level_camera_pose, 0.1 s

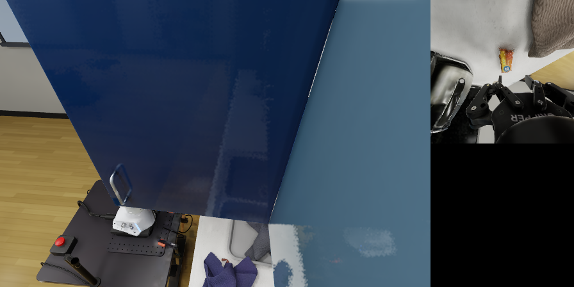R 125 1020 1056, -23 78 59, -93 1 -37, 65. Camera 1111, 0 65 76, 100 0 0
R531755514477578559407501463065

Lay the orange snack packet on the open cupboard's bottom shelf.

R534755517474574562408500461065
